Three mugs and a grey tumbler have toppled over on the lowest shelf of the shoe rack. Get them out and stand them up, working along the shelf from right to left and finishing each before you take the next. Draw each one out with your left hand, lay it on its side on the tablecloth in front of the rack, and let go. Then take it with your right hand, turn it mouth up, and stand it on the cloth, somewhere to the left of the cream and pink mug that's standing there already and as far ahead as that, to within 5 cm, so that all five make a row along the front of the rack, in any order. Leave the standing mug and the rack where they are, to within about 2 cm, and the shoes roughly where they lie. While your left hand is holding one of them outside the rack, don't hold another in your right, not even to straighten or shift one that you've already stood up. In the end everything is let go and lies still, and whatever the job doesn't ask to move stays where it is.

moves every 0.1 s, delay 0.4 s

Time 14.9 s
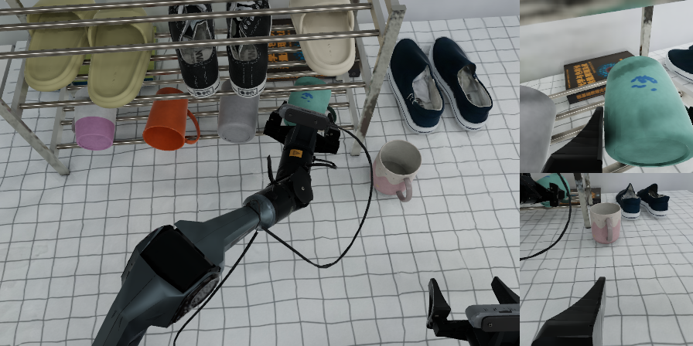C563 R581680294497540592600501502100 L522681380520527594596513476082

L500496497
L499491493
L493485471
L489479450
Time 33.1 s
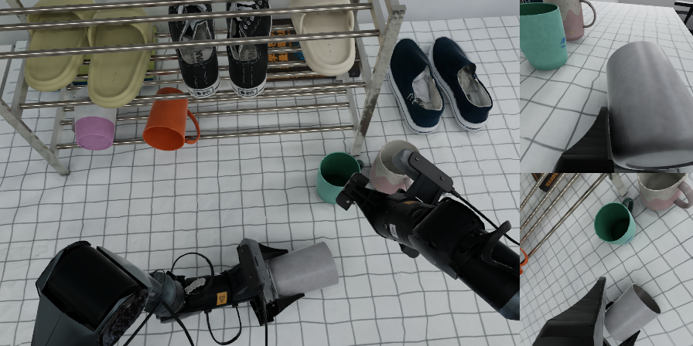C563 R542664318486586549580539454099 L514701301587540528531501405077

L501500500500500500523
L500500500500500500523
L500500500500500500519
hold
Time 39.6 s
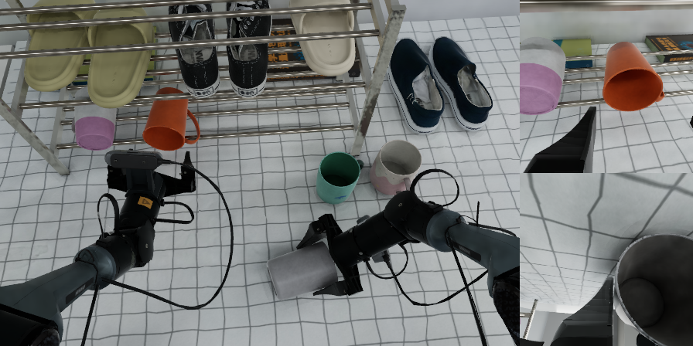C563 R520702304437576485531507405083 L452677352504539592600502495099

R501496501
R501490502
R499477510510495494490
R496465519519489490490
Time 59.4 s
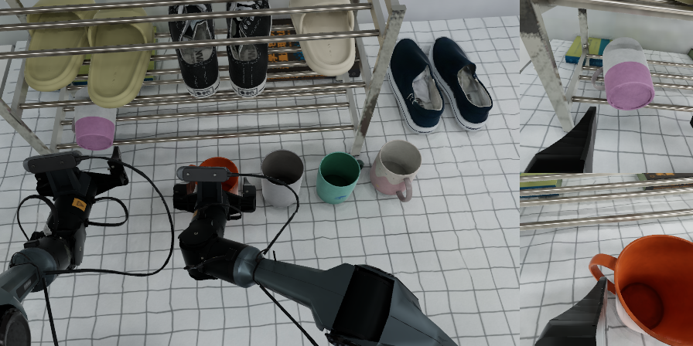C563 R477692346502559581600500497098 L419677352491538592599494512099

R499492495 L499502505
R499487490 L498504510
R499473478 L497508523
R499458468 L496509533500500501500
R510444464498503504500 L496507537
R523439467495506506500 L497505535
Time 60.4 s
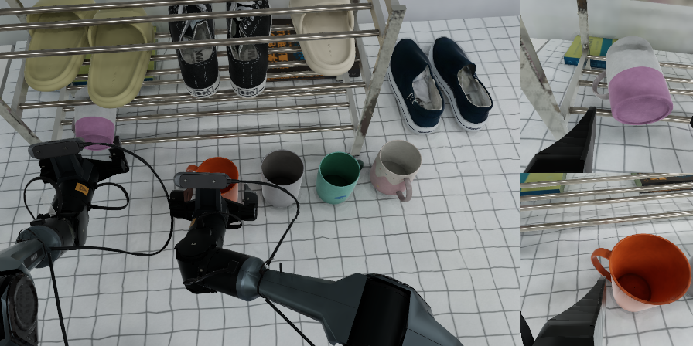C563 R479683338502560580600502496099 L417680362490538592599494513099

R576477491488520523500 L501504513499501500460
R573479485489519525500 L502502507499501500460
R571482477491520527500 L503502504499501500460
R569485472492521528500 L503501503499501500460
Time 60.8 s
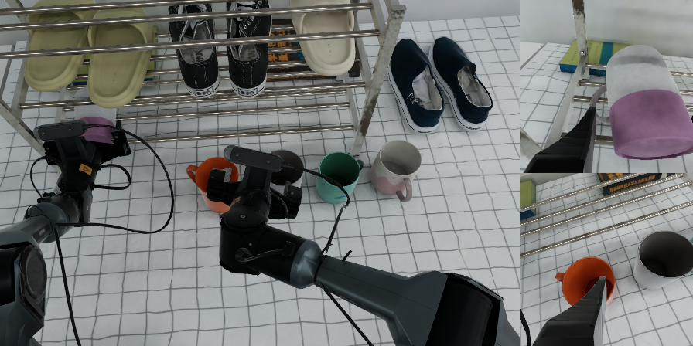C563 R500670336507570571596513477099 L416682372490537592599495513099

R560489470494520527500 L503501503499501500460
R551492469495519525500 L503501502499501500460
R534494475497513520500 L503495500
R521494481499509515500 L503488497
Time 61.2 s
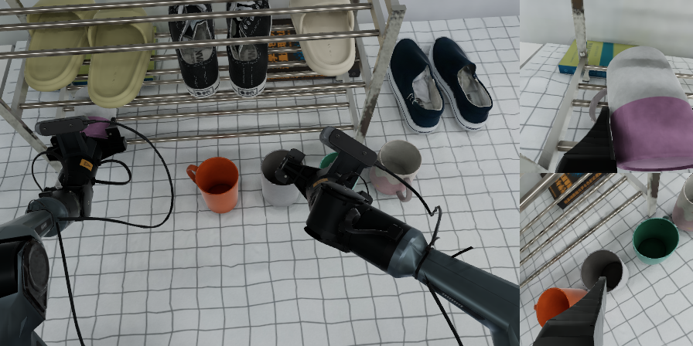C563 R527665332504580560582532452099 L416683373490538592599495513075

R507494490500504509500 L505482475
R501494495501502505500 L507475454
R498494498501500503500 L515482436501505501490
R497494499501500503500 L522492429501508501490
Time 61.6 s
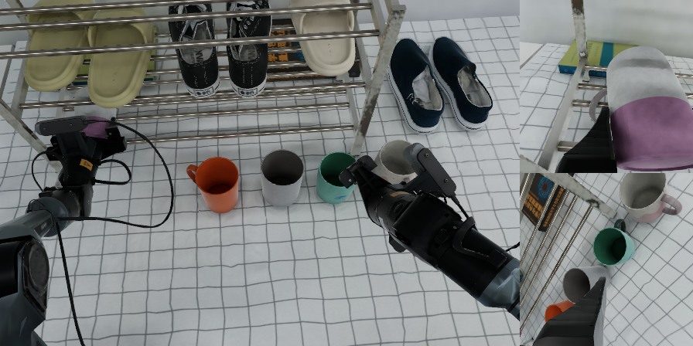C563 R544664323497584554561545434099 L415683373490538592599495513075

R497494499501499503500 L534504432502515502490
R497494499502499503500 L544511438503520503490
R497494499 L553513443503525503490
R497494499 L558514445504527503490
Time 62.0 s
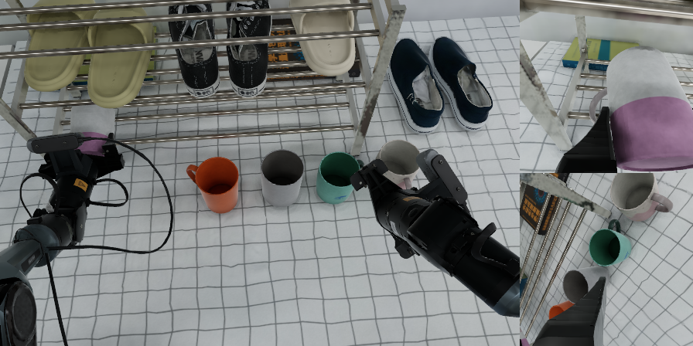C563 R546664322495584554557547432099 L419678358492540591599495511075

R497493499 L562513448504530503490
R497493499 L565512451504531504490
R498493499 L569510455505534504490
R497493499 L573510457505535504490
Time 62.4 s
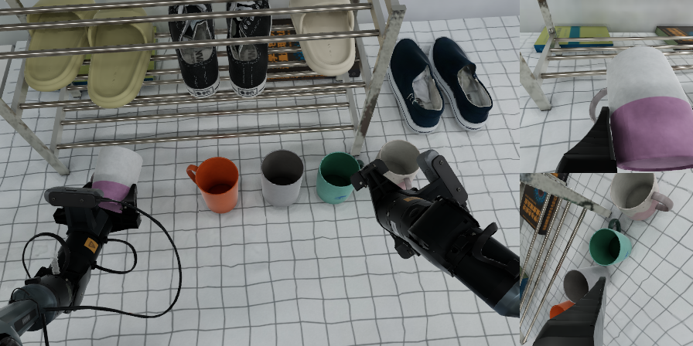C563 R546664321494584554556547432099 L433683335511540591599498489075

R497493499 L577510462504537504490
R498494499 L579510465504538504490
R498494499 L581507472504540504490
R497494499 L583504478504541503490
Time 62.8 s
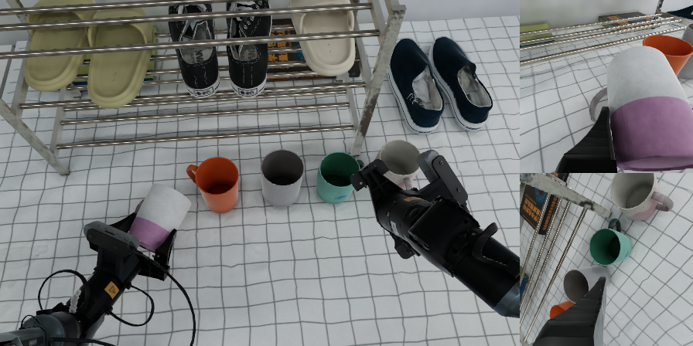C563 R546664321494584554556547432099 L454688319540538583590502456075

R497493499 L583502487504541503490
R497493499 L582504491503540504490
R497493499 L561515494501530504490
R497493499 L540526495500520503490
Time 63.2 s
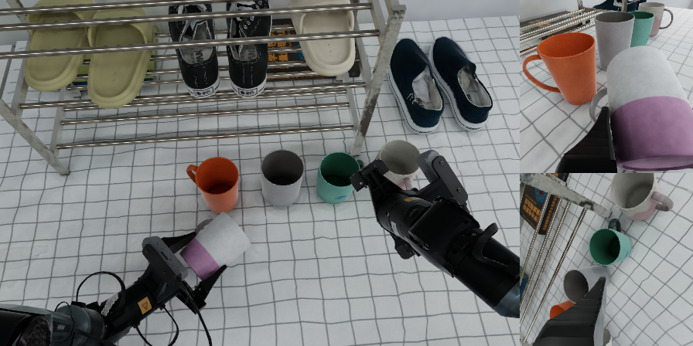C563 R546664321494584554556547432099 L479691308570538561563507423075

R497493499 L519528496499510502490
R498494500 L509522498500505501490
R498496500 L505509499501503499490
R498497500 L504502501
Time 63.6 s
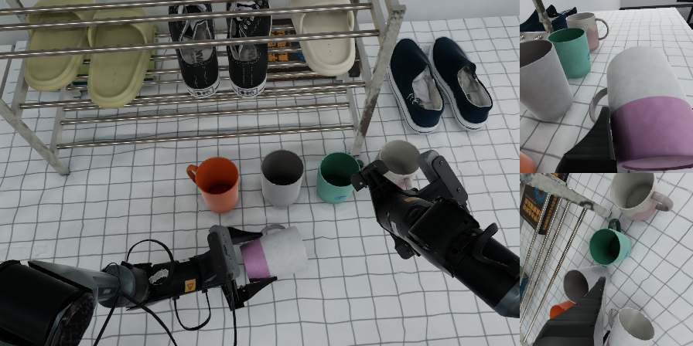C563 R546664321494584554556547432099 L503693306587539530527512405075

R498498500 L503501501
R498498500 L502500501
R498498500 L502500501
R498498500 L502501501
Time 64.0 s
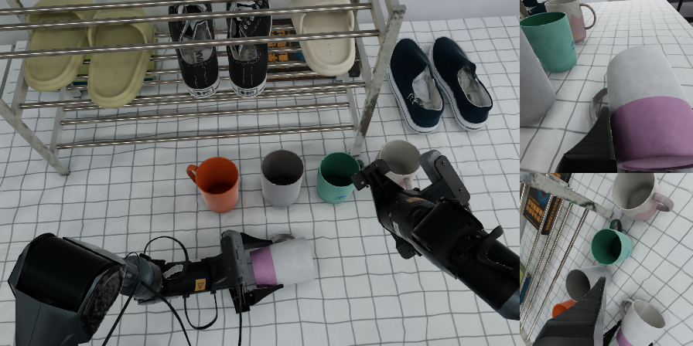C563 R546663321494583555556548433099 L505700305588540524521512403075

R498498500 L502501501
R498498500 L502500501
R499499500 L502500501
R499499501 L502501501
L502501501
L502500501
hold
L502501501
L502500501500500500525
L502500501500500500525
L502501501500500500521
L502501501
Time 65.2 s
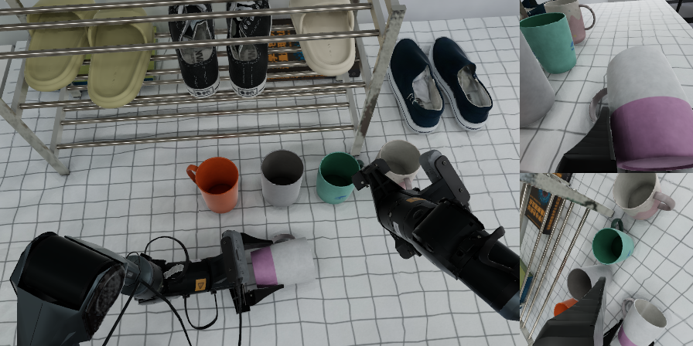C563 R546662321493583555555549433099 L506700305589540524521512403075

hold
L502500500
L502501500
R495504498496502501500 L499495499
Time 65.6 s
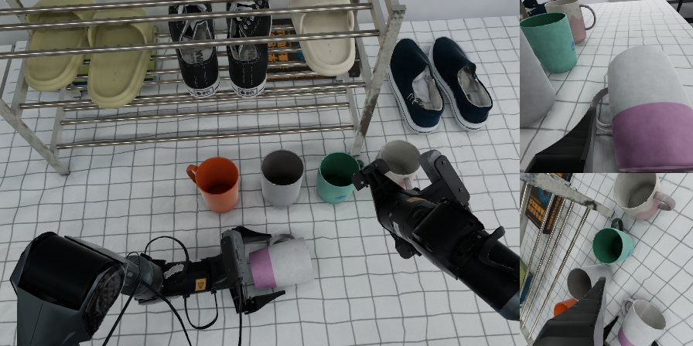C563 R545662321493583555556549433099 L506700305588540524521512403099

R491508496493503503500 L495489499
R480519490484507508500 L486473497
R470531483475510512500 L478462493
R458537476466513516500 L461462498499491502500
R450538471461515518500 L448467505498483502500
R451535469461515517500 L435480516498471502500
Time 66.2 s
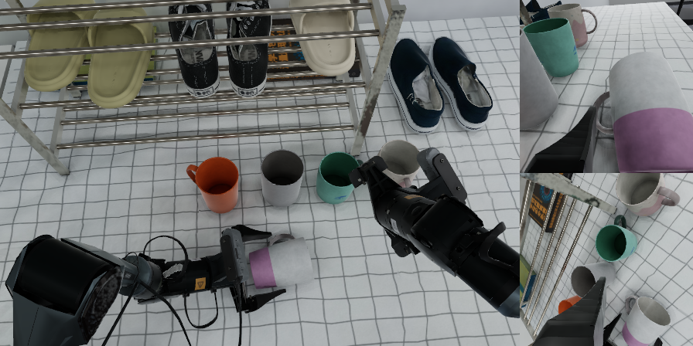C563 R543662321490584553553550431099 L505697306589538525522513403099

R455532469463514515500 L429489523498465502500
R469525475471510510500 L425494526498461502500
R481520480478507506500 L423494528498459500500
R493512487486504502500 L421493526498458499500
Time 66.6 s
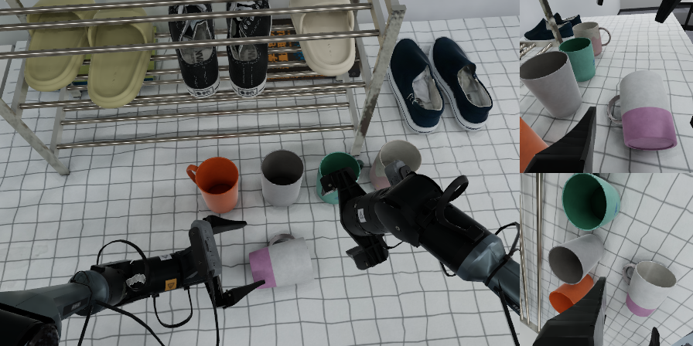C563 R528672315478594525535531412099 L493683307586538535533514407099

R499508491492502500500 L420492524498458498500
R501505494495501498500 L418491521498458497500
R502505495496501498500 L416490519498458496500
R503505495496501498500 L415489515498458495500
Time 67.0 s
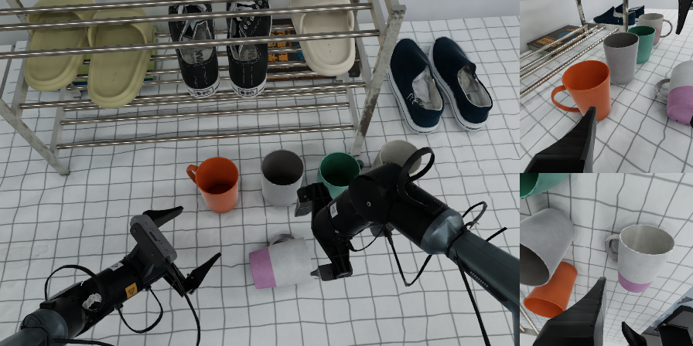C563 R518679309468595502523510403099 L469680315563538567568514428099

R503505495496501498500 L415488513498458494500
R503505494496500498500 L414485511499458493500
R503505494496500498500 L413482510499459493500
R503505494496501498500 L421482506500463494500
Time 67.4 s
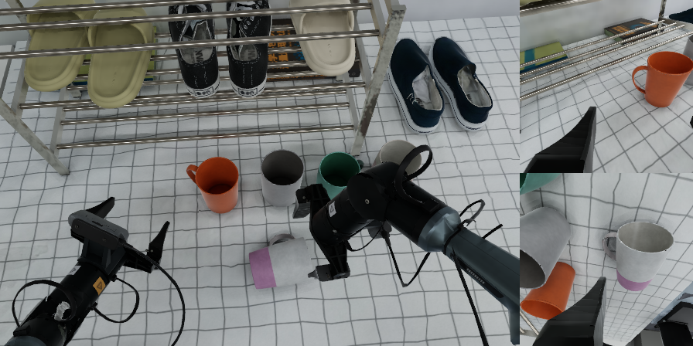C563 R517679308467594500522508403099 L443676323527537589593512466099

R503505494495501498500 L429484503500467494500
R503505494495501498500 L449490501499477495500
R503505494496500498500 L465496500498484496500
R503505495496501498500 L482500500498492498500
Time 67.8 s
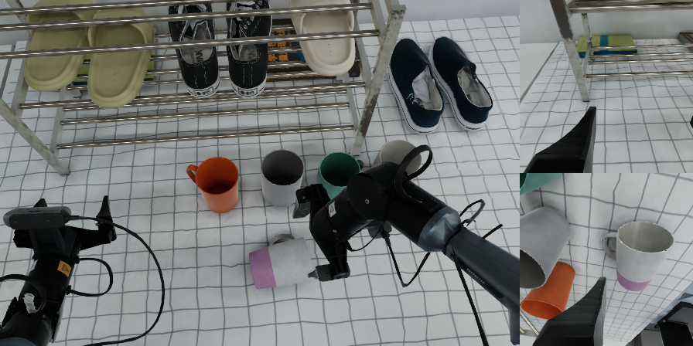C563 R517679308467594500522508403099 L416671327487538592599505512099

R503506495496501498500 L491501500498496499500
R503506495496501498500 L496501500
R503506495496501498500 L498501501
R503506495496501498500 L498501501
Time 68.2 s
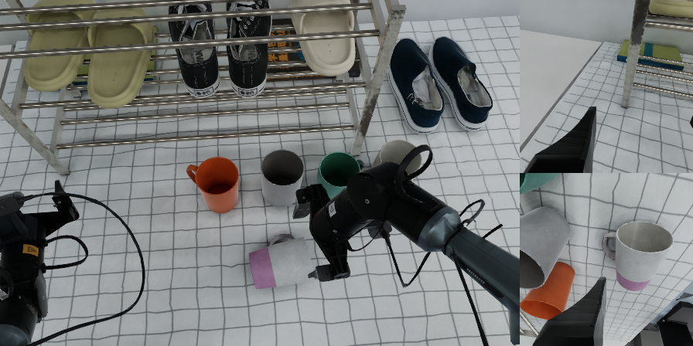C563 R517679308467594500522508403099 L400667327466538586593500537099

R503506495496501498500 L498501501
R503506495496501498500
R503505495496501498500
R503505495496500498500
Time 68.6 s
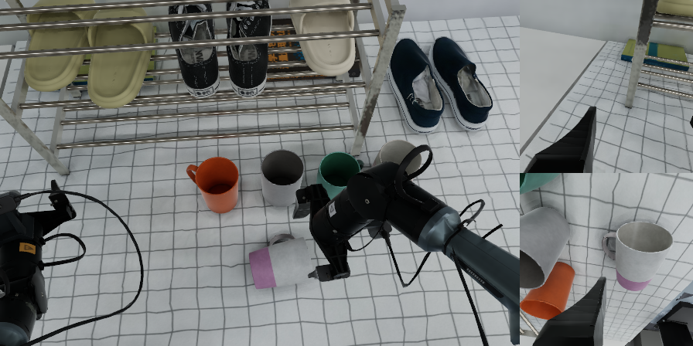C563 R517679308467594500522508403099 L399667327464539585592500539099

R502503496497500498500
R502503497
R501502498
R501501498
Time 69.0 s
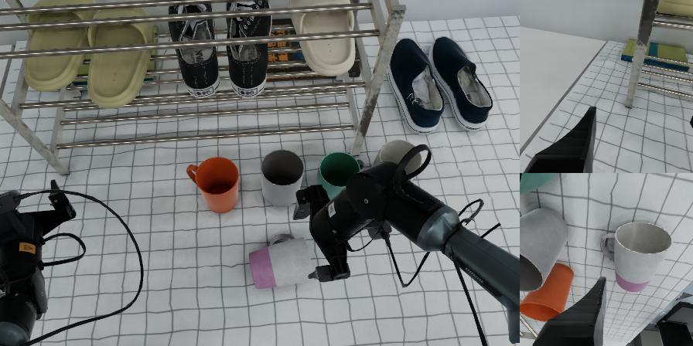C563 R517679308468595499522506403099 L399668327464539585592500539099

R501501498
R501501498
R501501498
R501501498
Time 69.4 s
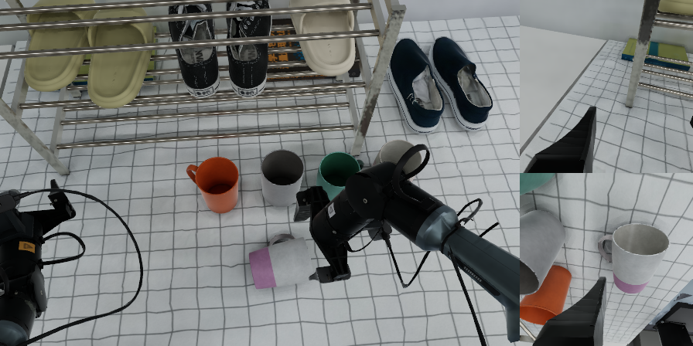C563 R517680307468595498522505403099 L399668327464540585592500539099

hold
hold
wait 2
R498506501500500501500
R495511501
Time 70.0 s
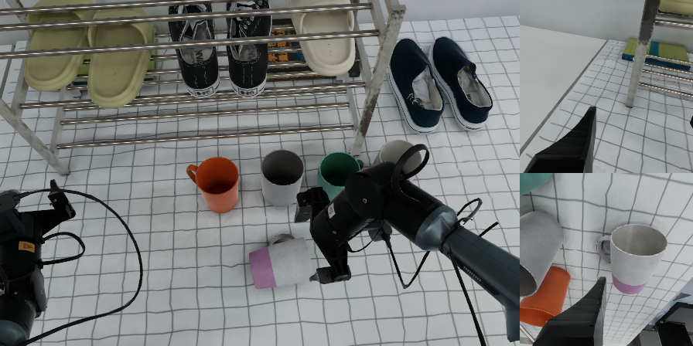C563 R518680307469595497522504402099 L398668327464540584592500539099

R490523501501501502500
R486533502502501503500
R485537501502501502500
R487536501
R489534500
R489533500
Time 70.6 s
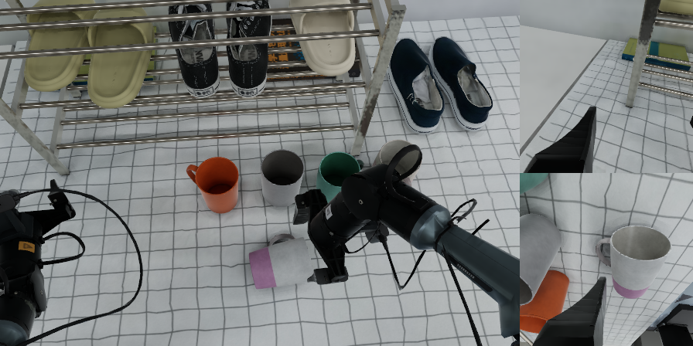C563 R517684307469595496521503402099 L398668327464540584592500539099

R491528500
R492523500
R495514500501499501460
R497508500501499501460
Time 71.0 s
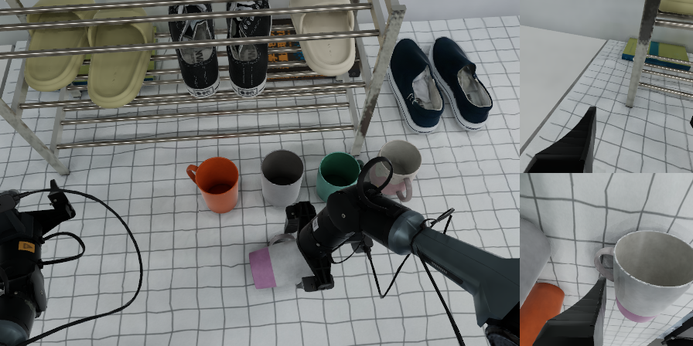C563 R513696307468595497520503402099 L398668327464540584592500539099

R499504499501500501460
R499503499501500501460
R499503499501500501460
R499503499501500501460
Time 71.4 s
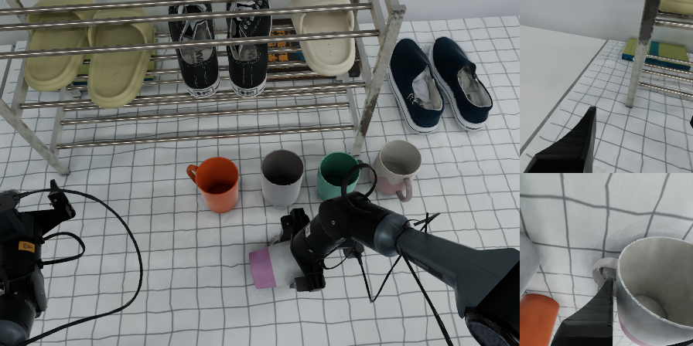C563 R511702307468595497520503402082 L398668327464540584592500539099

R500495499
R500488499
R484472499509491499490
R468456499517482497490
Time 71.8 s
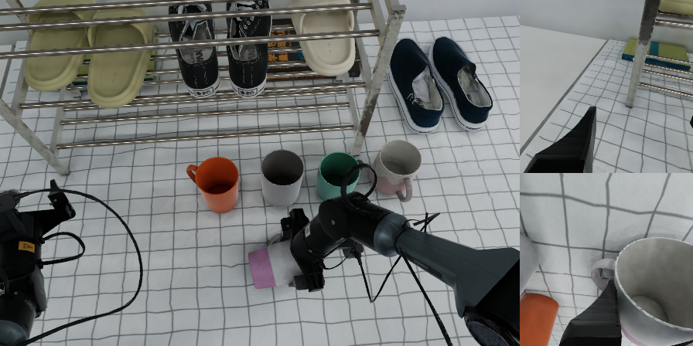C563 R511702307468595497520503402079 L398668327464540584592500539099

R447452503528470494490
R436456505534463492490
R433466512538462488490
R434475518539463485490
R439482526540466482490
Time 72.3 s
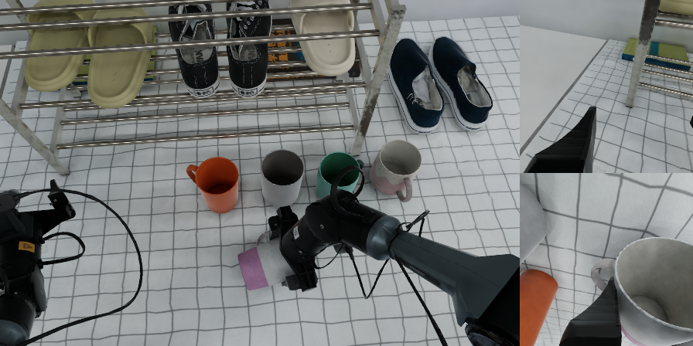C563 R504695307470595502532512406079 L398668327464540584592500539099

R441484532540468481490
R445486538541470480490
R447487542541471479490
R450490547542474478490
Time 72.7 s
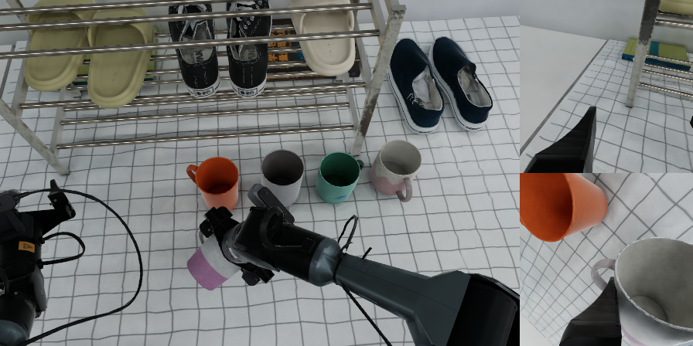C563 R482685310476593528570537439079 L398668327464540584592500539099

R452491550542476477490
R455494554543478477490
R457495555543480477490
R468505543534485482490
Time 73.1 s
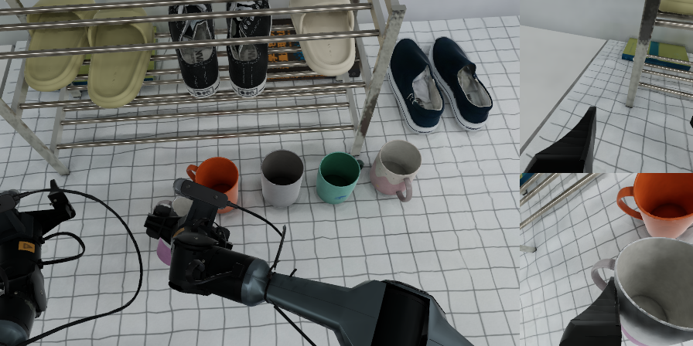C563 R463684322480578559592536484079 L398668327464540584592500539099

R478513529524489487490
R489513517514493494490
R492508509508495498490
R495506505503497500490
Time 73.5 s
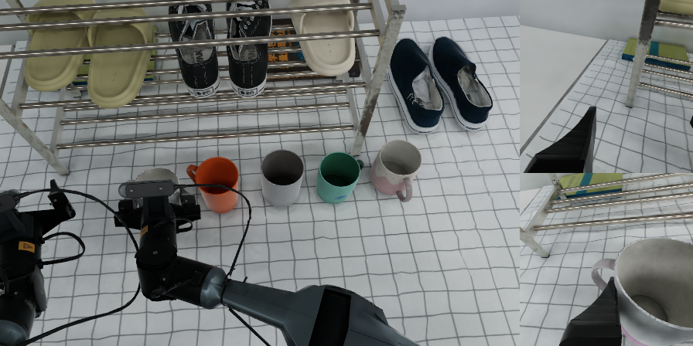C563 R448688339479552583598511518079 L398668327464540584592500539099

R497505502
R497504502
R497504501
R498504501
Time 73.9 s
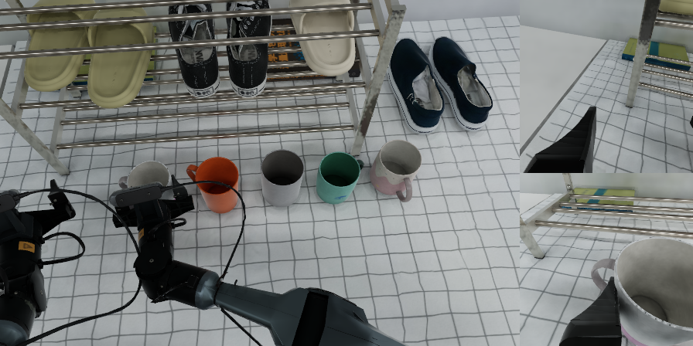C563 R444692344477540589597501525079 L398668327464540584592500539099

R498505501
R498505501
R498505501
R498505501
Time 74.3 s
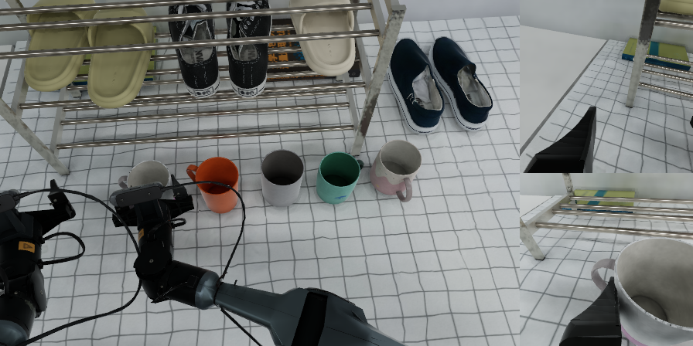C563 R444692345476539589597501525079 L398668327464540584592500539099

R498505501
R498505501
R498504501
R498504501
R498504500500498499522
R498504500500498499522
R499504500500498499518
R499501501
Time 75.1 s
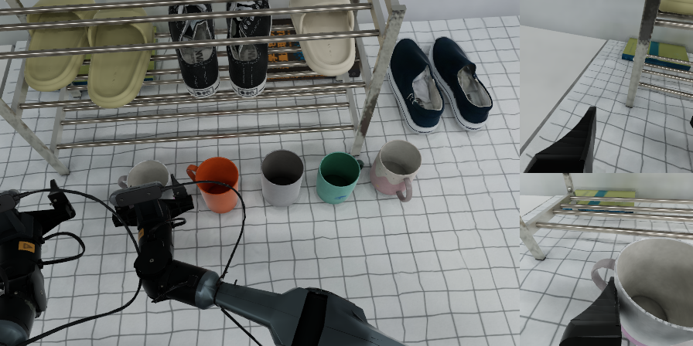C563 R444692345476539589597501525079 L398668327464540584592500539099

R498498501
R498495501
R498494501
R499492496
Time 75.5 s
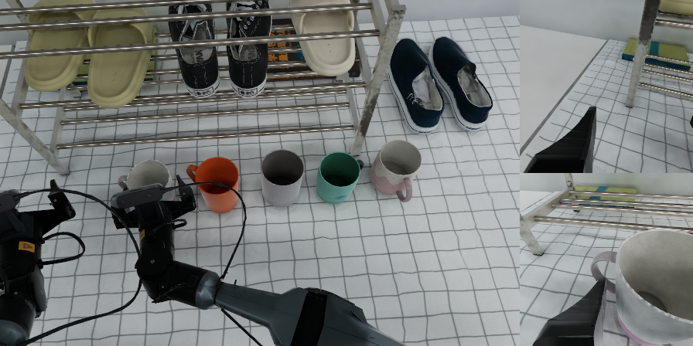C563 R444694344476540588597500526099 L398668327464540584592500539099

R500489492
R504478477
R507464463502498502500
R513458450500494500500
R520458444498491498500
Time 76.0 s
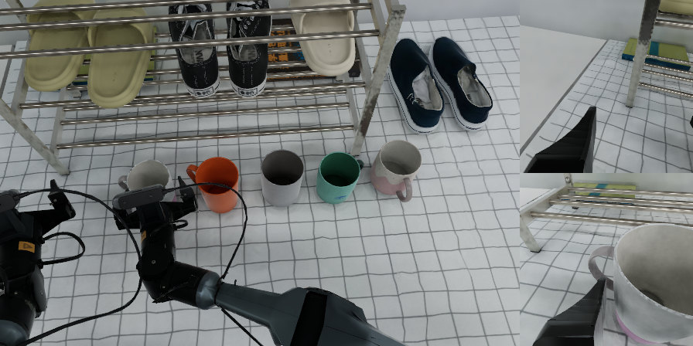C563 R445696344477541588597499526099 L398668327464540584592500539099

R534471449494487495500
R542483455491484493500
R545494460490484493500
R545499464491486493500
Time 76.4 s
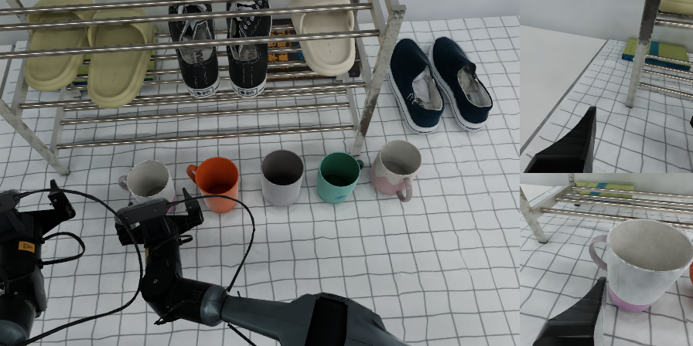C563 R450690333476543587596497528099 L398668327464540584592500539099

R533499473493490496500
R522497480495493498500
R510495489498495500500
R504494493499497501500
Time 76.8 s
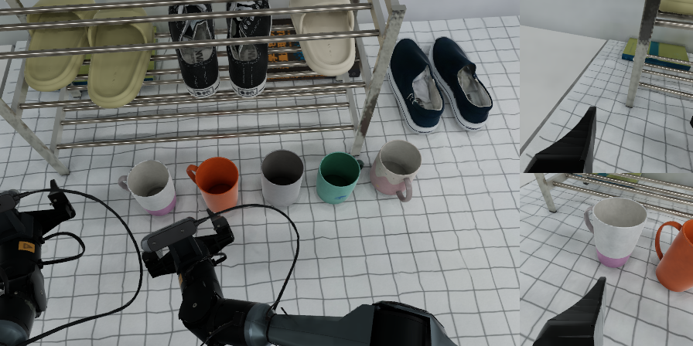C563 R465686319468554578590492542099 L398668327464540584592500539099

R501493496
R499492497
R499492498
R499493498
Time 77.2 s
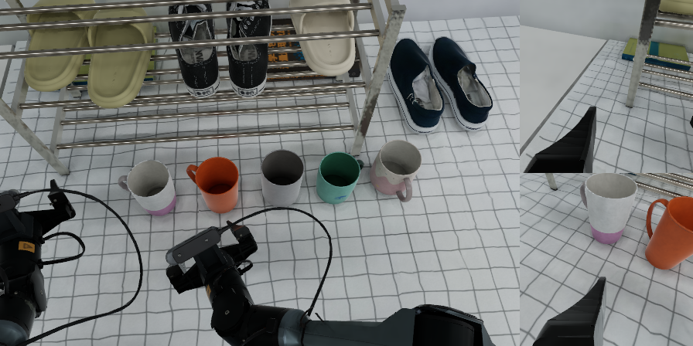C563 R472687314466560573587491548099 L398668327464540584592500539099

R499493498
R499492497
R499492497
R499493498
R499492498
R499492498
R499492497
R499492498
R499492498
R499492498
R499492497
R499493497
R499494498
R500496498
R500496499
R500496499
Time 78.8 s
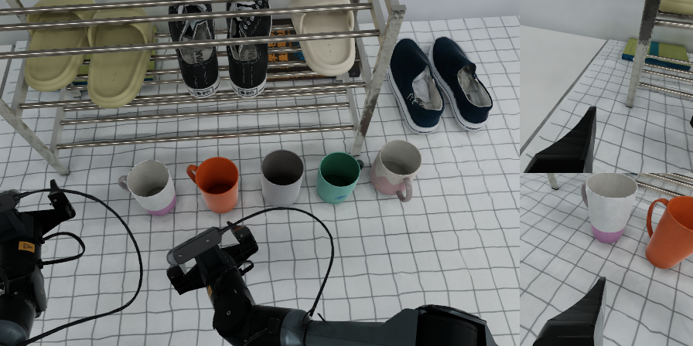C563 R472686313465560572587492549099 L398668327464540584592500539099

R500496498
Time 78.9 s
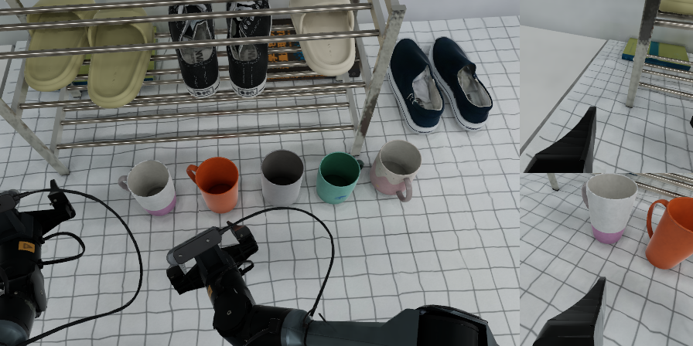C563 R472686313465560572587492549099 L398668327464540584592500539099

done
